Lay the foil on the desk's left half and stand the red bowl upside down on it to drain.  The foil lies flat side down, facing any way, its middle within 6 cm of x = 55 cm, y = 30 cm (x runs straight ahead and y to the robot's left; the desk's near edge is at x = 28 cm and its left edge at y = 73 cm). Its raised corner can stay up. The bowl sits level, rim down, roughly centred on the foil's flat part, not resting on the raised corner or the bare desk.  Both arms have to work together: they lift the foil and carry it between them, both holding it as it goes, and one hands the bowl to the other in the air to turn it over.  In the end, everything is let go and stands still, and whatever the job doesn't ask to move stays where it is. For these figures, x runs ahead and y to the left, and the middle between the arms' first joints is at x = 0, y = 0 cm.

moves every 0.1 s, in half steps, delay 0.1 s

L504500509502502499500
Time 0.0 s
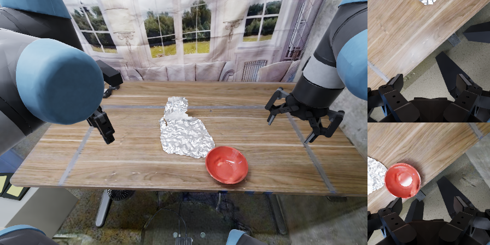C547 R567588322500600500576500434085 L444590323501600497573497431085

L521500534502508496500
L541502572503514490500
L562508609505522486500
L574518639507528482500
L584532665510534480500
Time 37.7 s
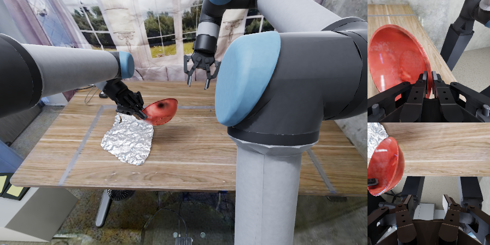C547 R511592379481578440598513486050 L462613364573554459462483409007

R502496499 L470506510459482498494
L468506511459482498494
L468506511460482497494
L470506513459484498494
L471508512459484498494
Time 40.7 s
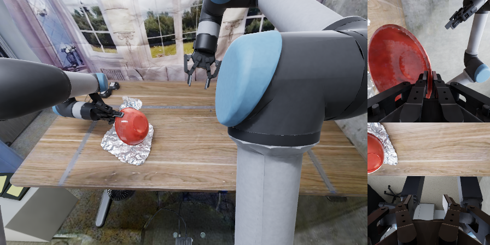C547 R512592379481578440598513486050 L436621372597492476490401492006

L493506500493496500494
L493504500493496500494
L493504500492496499494
L494504502492496499494
L494504502492496499494
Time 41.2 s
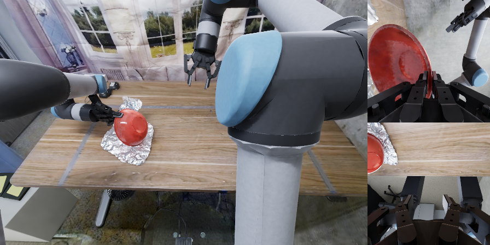C547 R512592379481578440598513486050 L435622372597490479490401497006

L494504502493498500494
L493504500494498499494
L493506500493496500494
L493504500
L496502501
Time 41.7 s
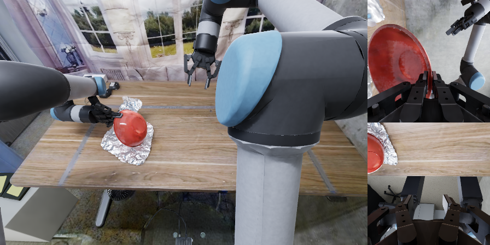C547 R512592379481578440598513486050 L435623373598490481490401502006

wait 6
L500506500
L500512500
L502520499
L502522499
L502522499
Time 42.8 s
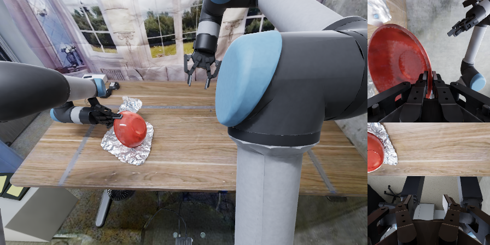C547 R512592379481578440598513486050 L434625373598490482490401502006

L500520500
L491516502500500503514
L482512503501500504509
L475514504502500509514
L475518504501502512505
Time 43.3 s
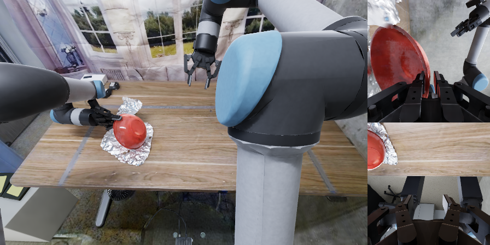C547 R512592379481578440598513486050 L432629373598492482493400501017

L478520504504502515507
L480518503504500515500
L480518503504500515507
L480518503502500516500
L481520502503500518509
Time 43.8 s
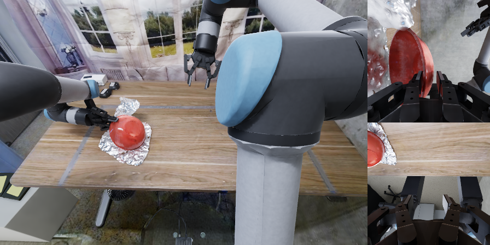C547 R512592379481578440598513486050 L427634374598505481504400499027

L483520500504500519505
L486520501504500519510
L487520502503500520505
L488522501503500520511
L488522501503500520506
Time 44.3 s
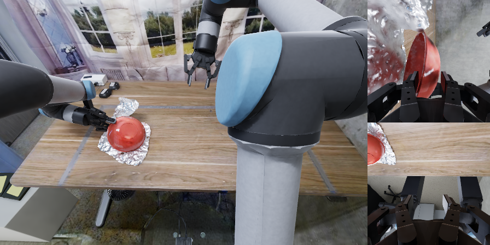C547 R512592379481578440598513486050 L423639375596520482520402497037

L493522500504500519513
L494520499504500519508
L497514500502500513507
L500512500502500513509
L503512500502500513509
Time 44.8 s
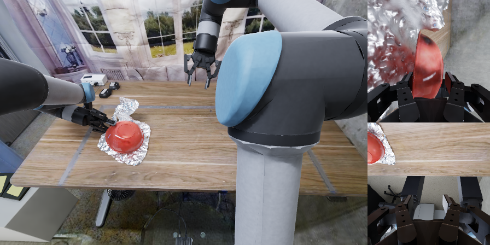C547 R512592379481578440598513486050 L422643375593533483532406494051

L503514498504502515509
L503508498502502509500
L504508499500502507509
L507508500500500507509
L507510500502500509509
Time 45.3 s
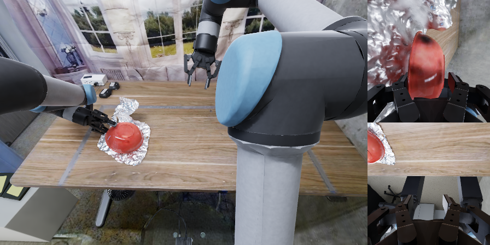C547 R512592379481578440598513486050 L422646375590541483540409493068

L506508498503500508500
L504508499503502508500
L506506498502502506500
L507506500500502507515
L507504500501500504515
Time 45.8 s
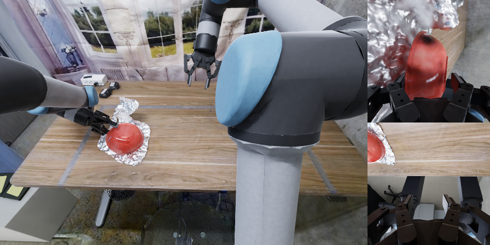C547 R512592379481578440598513486050 L423648375587546484545411492069

L506504501501500504514
L504504499501500504500
L504504499
L506504498501502504500
L506504498501502504500
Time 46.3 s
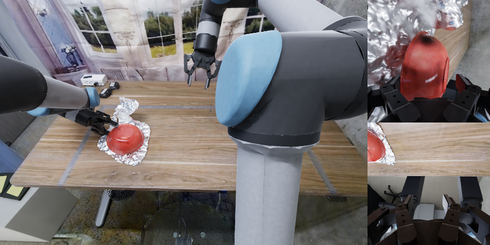C547 R512592379481578440598513486050 L423649375586549484548413492083

L506504498
L507504500501500504500
L506504501
L506504501502500506500
L504504499
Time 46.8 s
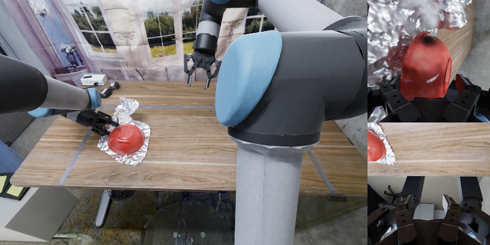C547 R512592379481578440598513486050 L424650375584551484551414491083

L506502498
L504500499
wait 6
L491500502
L480500503
L471502504
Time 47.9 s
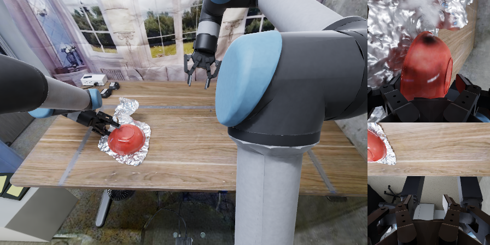C547 R512592379481578440598513486050 L423650375584553484552415491083

L469502506
L469500506
L469498506
L471494504
L471492504
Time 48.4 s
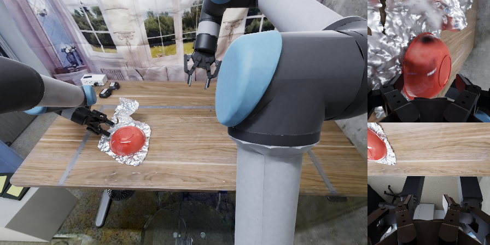C547 R512592379481578440598513486050 L417649376584553484552415490083

L471490504
L471490504
L472490503
L472490503
L471490504
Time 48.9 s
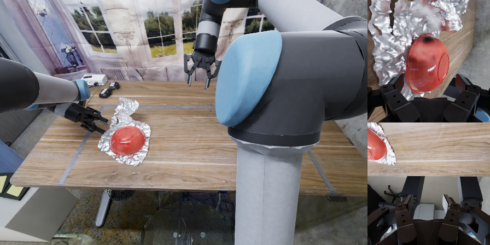C547 R512592379481578440598513486050 L411645377584553484552415490083

L471490504
L471490504
L472490503
L480496503
L490502500
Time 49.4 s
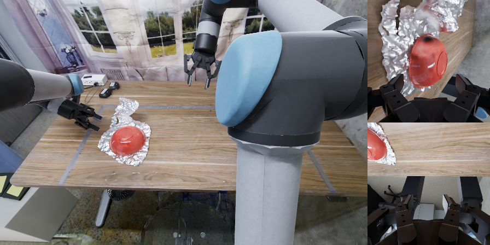C547 R512592379481578440598513486050 L406642378584553484552415490083

L496506501
L497506500
L497504500
L497504500
L497504500
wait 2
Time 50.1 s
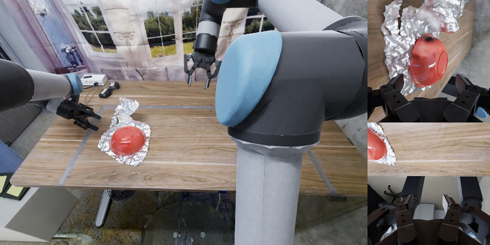C547 R512592379481578440598513486050 L405642378584553484552415491083

hold
hold
hold
hold
hold
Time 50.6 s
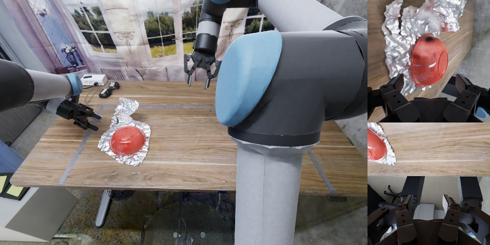C547 R512592379481578440598513486050 L405642378584553484552415491083

hold
hold
hold
hold
hold
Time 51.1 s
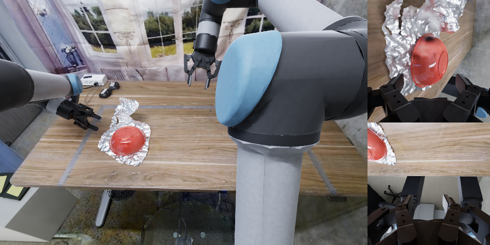C547 R512592379481578440598513486050 L405642378584553484552415491083

hold
hold
hold
hold
hold
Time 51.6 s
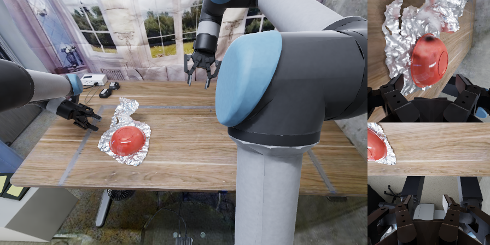C547 R512592379481578440598513486050 L405643378584553484552415491083

done
